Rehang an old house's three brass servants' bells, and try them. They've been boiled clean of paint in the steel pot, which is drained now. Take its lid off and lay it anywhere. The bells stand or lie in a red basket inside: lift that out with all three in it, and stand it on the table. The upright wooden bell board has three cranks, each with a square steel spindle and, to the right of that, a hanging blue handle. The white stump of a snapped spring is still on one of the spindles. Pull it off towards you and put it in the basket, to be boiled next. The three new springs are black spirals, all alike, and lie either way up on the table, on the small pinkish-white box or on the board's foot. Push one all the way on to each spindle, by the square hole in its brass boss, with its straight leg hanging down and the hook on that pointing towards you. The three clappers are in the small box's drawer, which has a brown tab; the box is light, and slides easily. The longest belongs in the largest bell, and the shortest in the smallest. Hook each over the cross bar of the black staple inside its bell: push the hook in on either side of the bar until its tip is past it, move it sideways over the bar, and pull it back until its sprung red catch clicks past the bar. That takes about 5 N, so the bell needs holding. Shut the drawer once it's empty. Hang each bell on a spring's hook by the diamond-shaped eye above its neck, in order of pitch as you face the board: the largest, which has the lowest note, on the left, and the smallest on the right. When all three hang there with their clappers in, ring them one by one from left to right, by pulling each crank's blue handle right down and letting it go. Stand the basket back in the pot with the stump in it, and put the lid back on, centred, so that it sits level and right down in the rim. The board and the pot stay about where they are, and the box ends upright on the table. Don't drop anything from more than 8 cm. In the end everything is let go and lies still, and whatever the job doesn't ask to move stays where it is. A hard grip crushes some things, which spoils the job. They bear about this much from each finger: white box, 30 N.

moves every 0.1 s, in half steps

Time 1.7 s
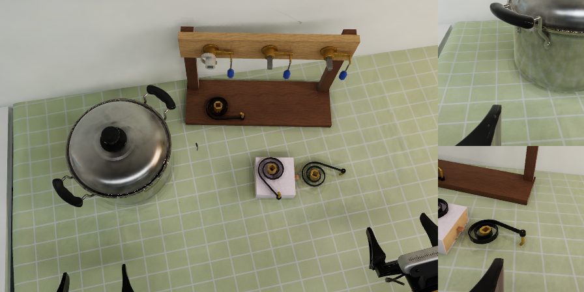C570 R586710286480535592597492524101 L441711263484534593599505515101

L502496510490502497500
L505492523481506495500
L514474542481510493500
L520458559487514494500
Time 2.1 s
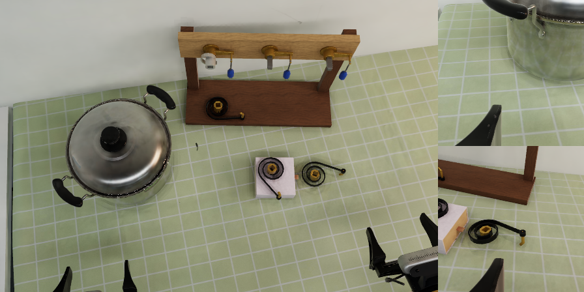C570 R586710286480535592597492524101 L442711266489546588599503511101

L530450571491516493460
L538450574493516491460
L542454573495516491460
L546462573493512493468
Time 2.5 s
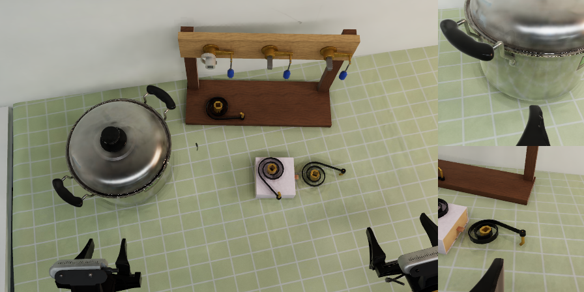C570 R586710286480535592597492524101 L448705277500552586600499500048

L550470574489508494481
L552474572489506494494
L552478574488502496500
L552482574488500498500
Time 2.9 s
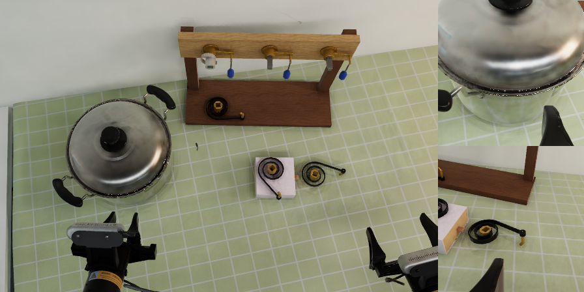C570 R586710286480535592597492524101 L456701289505557582600498495035

L552484572488498498500
L535488550492498499500
L537492548494498499500
L545494553494498501500
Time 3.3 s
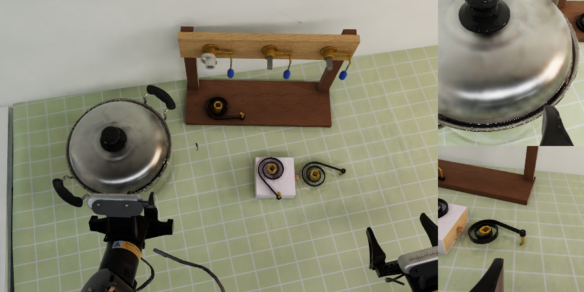C570 R586710286480535592597492524101 L464700298505562578600497495035

L555494563494498501500
L538494546
L540498544496496499500
L549500552
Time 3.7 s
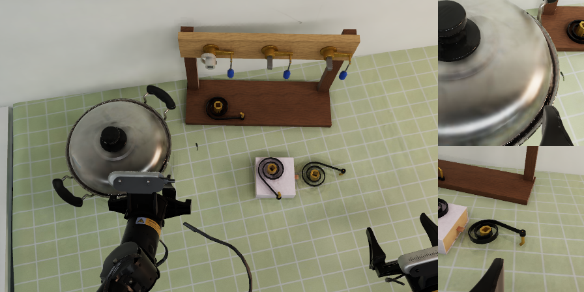C570 R586710286480535592597492524101 L471699306504564576600498496035

L560500561496496499500
L542500543
L542504545
L545510551498496502500
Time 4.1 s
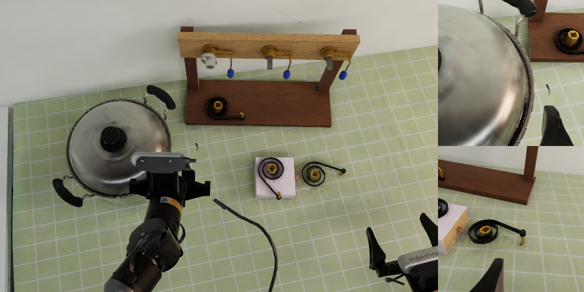C570 R586710286480535592597492524101 L479700314504566575600498497035

L556514561496496501500
L555522565496494501500
L551530566498494502500
L547534566498492502500
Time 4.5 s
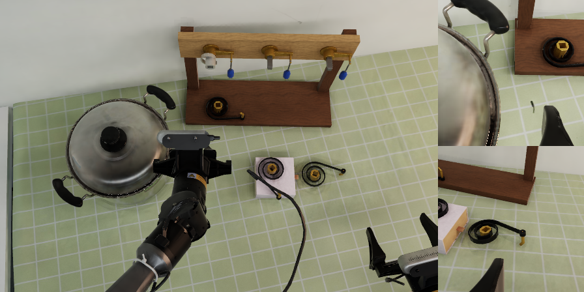C570 R586710286480535592597492524101 L488705325501567574600499499035

L541540565498492502500
L537544566498492502500
L535546566498492502500
L524532544500494502500
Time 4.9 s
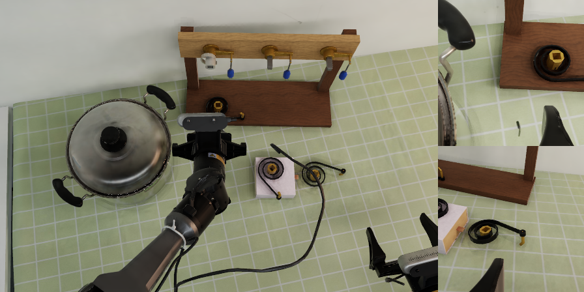C570 R586710286480535592597492524101 L495713335499569573600500502035

L518534543500494502500
L515540551500494502500
L515550563500492502500
L509536546500494500500
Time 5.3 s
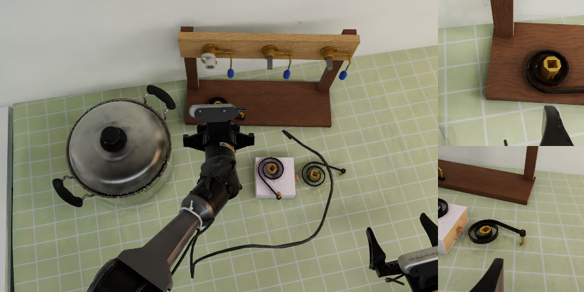C570 R586710286480535592597492524101 L499720343497569572600501504035

L504534541500494500500
L500530540
L502530543500494498500
L501528536
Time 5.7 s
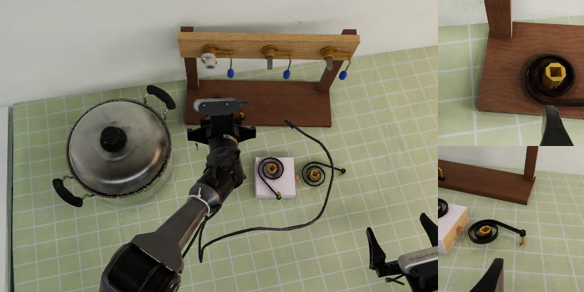C570 R586710286480535592597492524101 L499726348495570572600502506035

L502522531
L499512520
L500510516
L500510516
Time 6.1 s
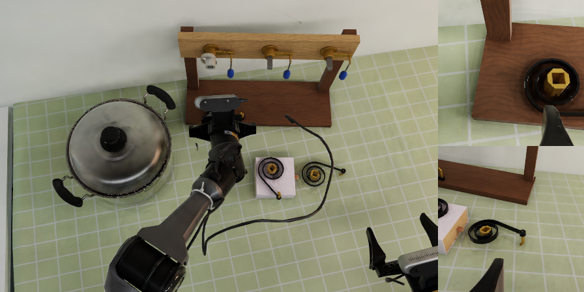C570 R586710286480535592597492524101 L500729351494570571600502507035

L499512518
L499512518
L501510518
L502510516500498498500
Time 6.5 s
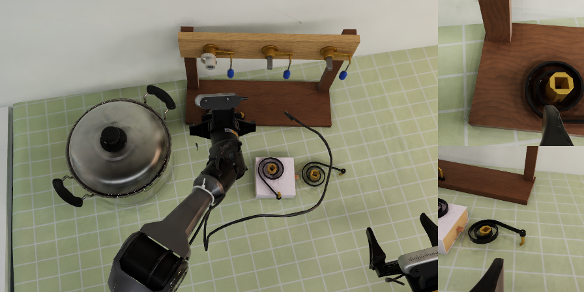C570 R586710286480535592597492524101 L500731353494570571600502507035

L502506512
L501504508
L499500506
L499498506
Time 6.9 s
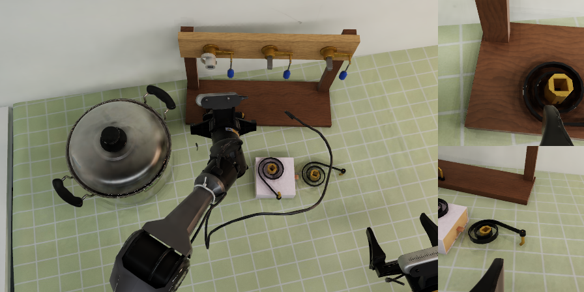C570 R586710286480535592597492524101 L500732354494570571600502507035

L499498506
L499498506
L497500504
hold
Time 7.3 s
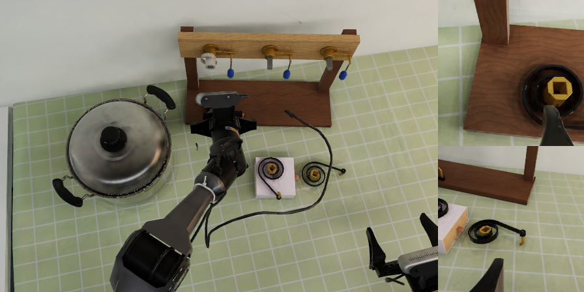C570 R586710286480535592597492524101 L500732355494570571600501508035

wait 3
L496510516
L493522533502498498500
L492530541
L494534540
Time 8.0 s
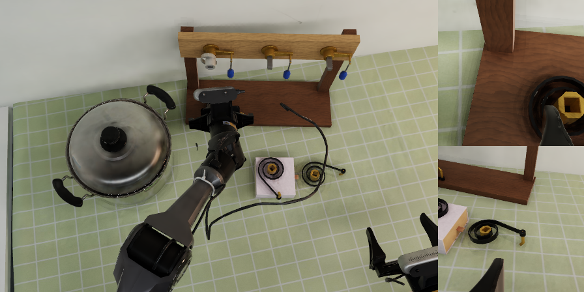C570 R586710286480535592597492524101 L499736360493569572600501509035

L497530534
L502524529
L504514517
L505504509
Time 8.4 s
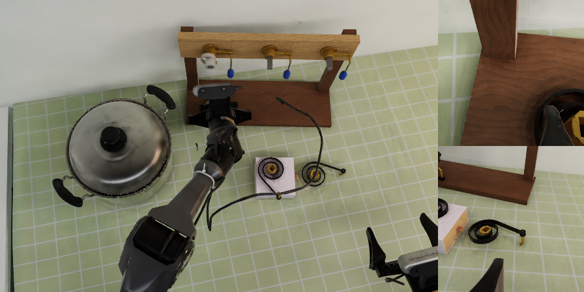C570 R586710286480535592597492524101 L498740364493570571600501510035

L504498503502502498465
L504496501502502498465
L504498501502502498481
L502498500502502498481
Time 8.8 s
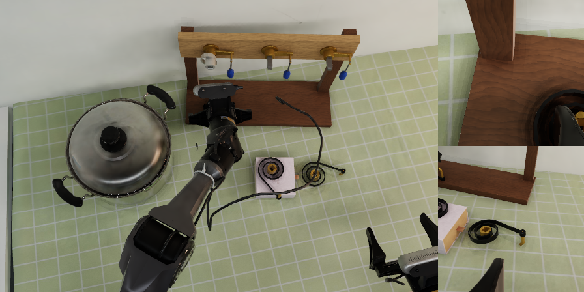C570 R586710286480535592597492524101 L498740364493569572600500509020

L502498500500500498481
L504476499500502500490
L507456495
L516454490501512504490
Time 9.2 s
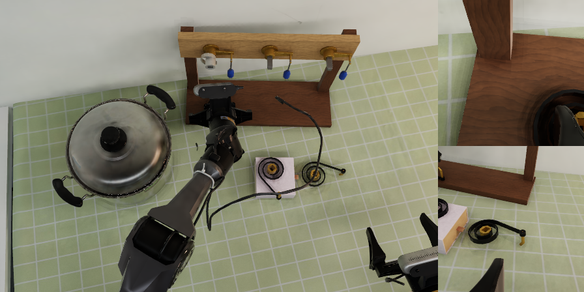C570 R586710286480535592597492524101 L499739363494570571600501508020

L522452487505520507490
L531460482508532511490
L542470478508542515490
L546472478510548518490
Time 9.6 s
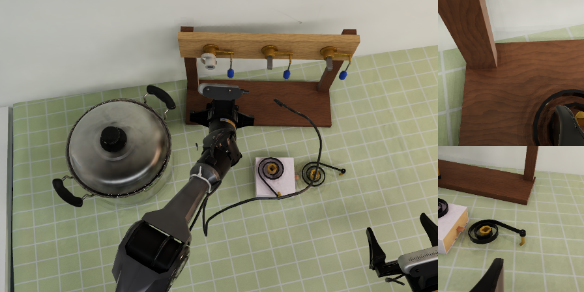C570 R586710286480535592597492524101 L501735361502569572599506492020

L545466480512548518490
L541456484515548518490
L536450489517546521490
L531444493519546521490
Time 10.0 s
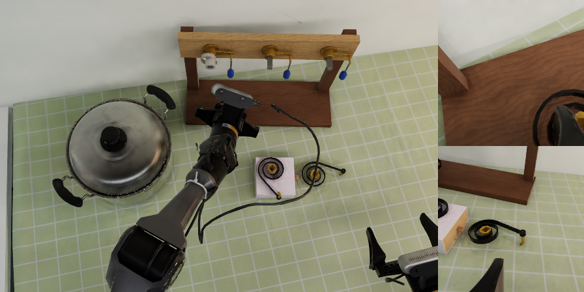C570 R586710286480535592597492524101 L507732358514566574593517467020

L527442496521546519490
L525440496523544520490
L521438497524542518490
L519438495526540518490
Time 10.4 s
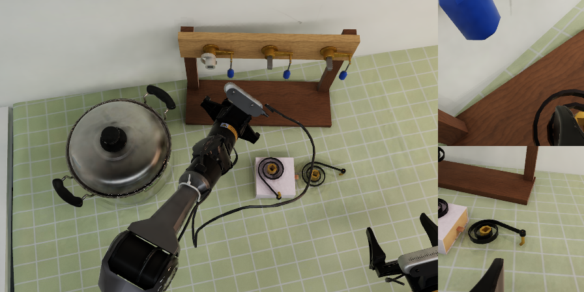C570 R586710286480535592597492524101 L511725357526560576579532448020

L521438495528540518490
L524440491528538514490
L524442489532538517490
L524444487534538517490
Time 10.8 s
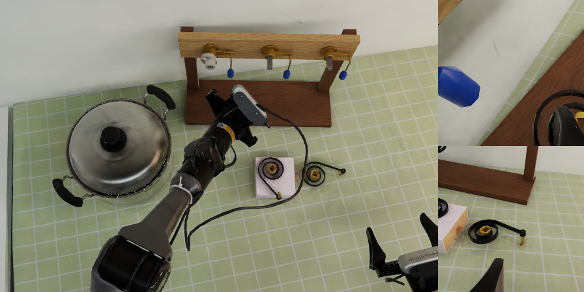C570 R586710286480535592597492524101 L514718355537553576563546437020

L522446487538536518490
L520446487540532516490
L518446487542528514490
L518444487542526514490
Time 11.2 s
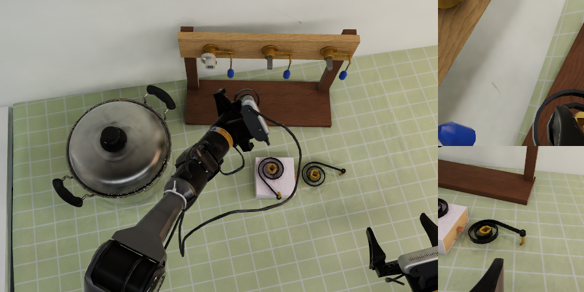C570 R586710286480535592597492524101 L517714353548544576543564436020

L518442487544524515490
L516440488544524515490
L516438488545522513490
L514438488547522513490
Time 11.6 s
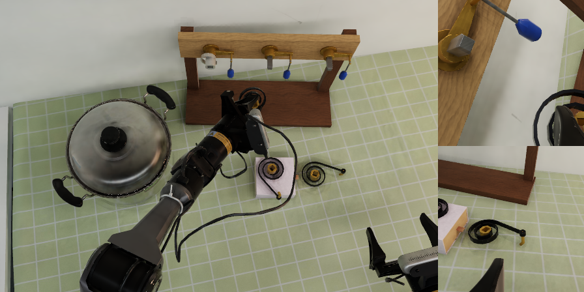C570 R586710286480535592597492524101 L520708350555532577528580447020

L516438486546522515490
L518438485546520515490
L518438485548520515490
L519438483548520515490
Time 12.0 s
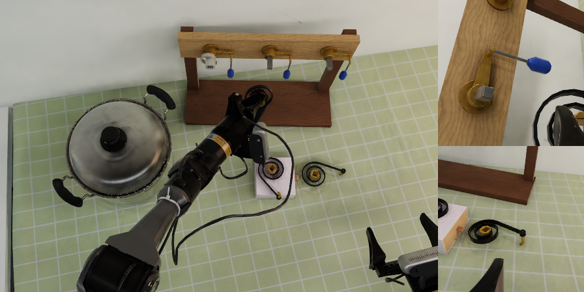C570 R586710286480535592597492524101 L522702348563520575514592464020

L519438483548520515490
L519440481548520515490
L521442479548518515490
L518448488543514512490
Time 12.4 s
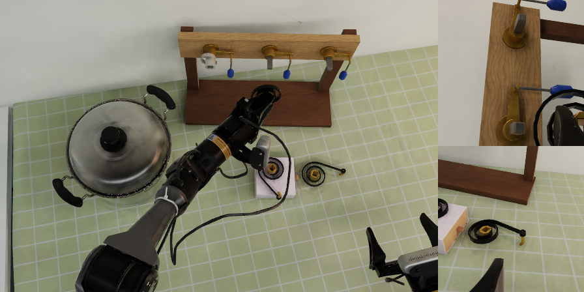C570 R586710286480535592597492524101 L526696346570509571502599486020

L514454498537512508490
L509462509524508504490
L506472517516504500490
L503480521508502499490
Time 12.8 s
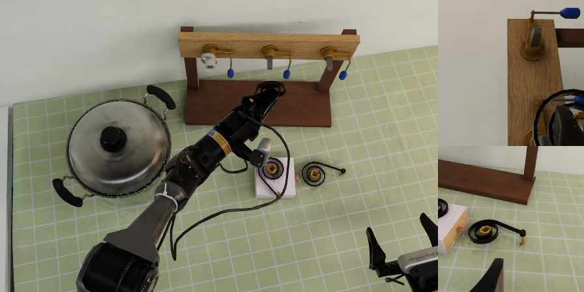C570 R586710286480535592597492524101 L527693347573504569497600497020

L503484521
L501486520
L501486520
L500488514
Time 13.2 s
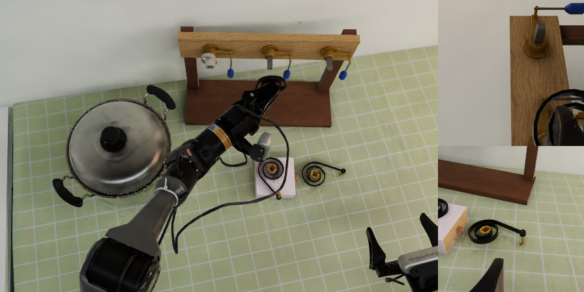C570 R586710286480535592597492524101 L527692349573503568497600499020

L501490510
L499490506
L499488506
L499488506
L499488506
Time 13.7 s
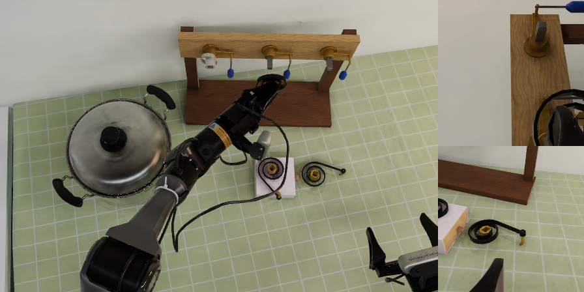C570 R586710286480535592597492524101 L527692350573503568498600499020

L499490504
L500494502
hold
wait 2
L499496508
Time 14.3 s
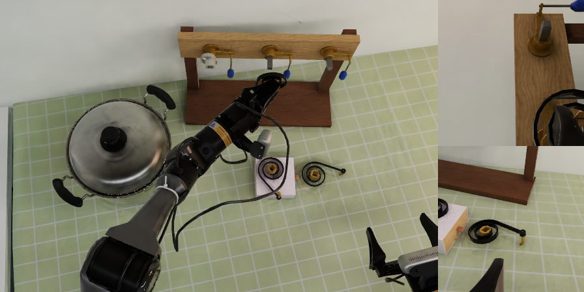C570 R586710286480535592597492524101 L527691351573502568498600499020

L498496514502498498490
L495494518
L495496518
L496498514500500498490
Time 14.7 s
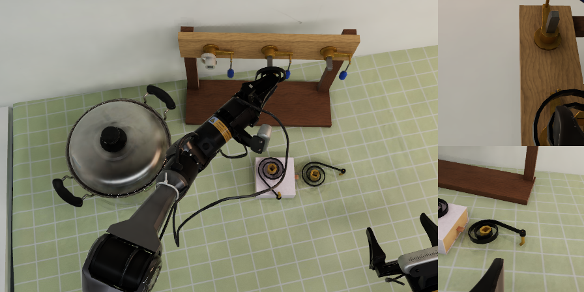C570 R586710286480535592597492524101 L527690353572500569500600500020

L496498512
L498500512502502500490
L499498510
L501498504
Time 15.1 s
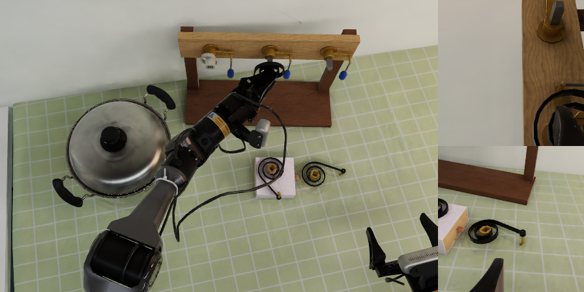C570 R586710286480535592597492524101 L526690356572500569500600500020

hold
hold
hold
L502502498
hold
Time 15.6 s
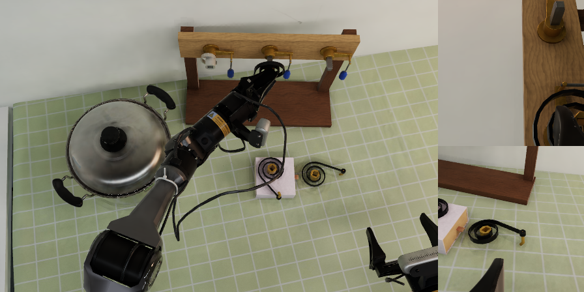C570 R586710286480535592597492524101 L526690356573500569500600500020

hold
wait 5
L500498502
L499498504
L499500506
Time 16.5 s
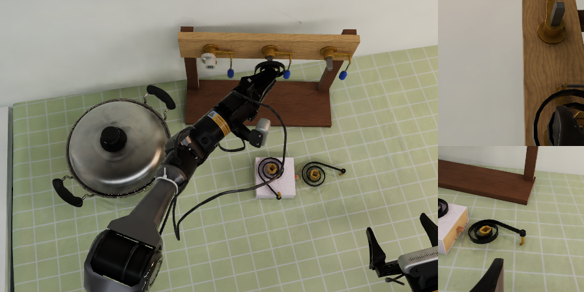C570 R586710286480535592597492524101 L526689356573500569500600501020

L499500504
L499502504
L499500506
L499500506
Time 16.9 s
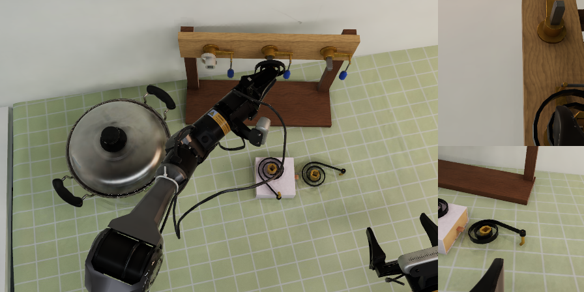C570 R586710286480535592597492524101 L527690357573499568500600501020

L499500506
L497500504
L497498504
hold
hold
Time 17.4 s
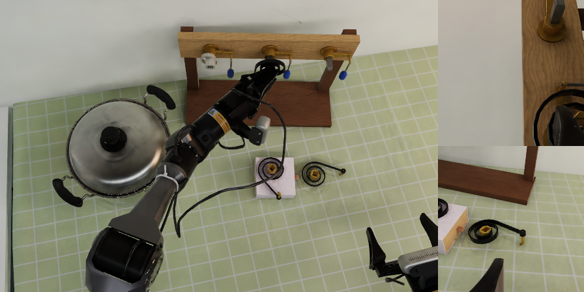C570 R586710286480535592597492524101 L527690357573500568500600501020

L498498514
L500498526
L499498532
L499498532
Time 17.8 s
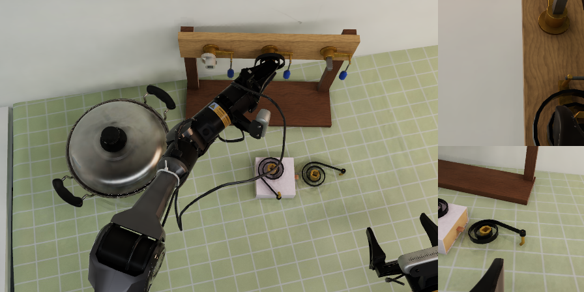C570 R586710286480535592597492524101 L527690361573500569500600501020

L499498520
L499498508
L499500504500500500522
L499500504500500500522
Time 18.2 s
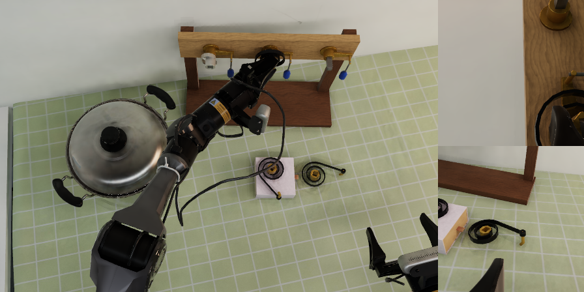C570 R586710286480535592597492524101 L527689363573499568500600501032

L497498504500500498517
L498508502
L500510500
L500510498
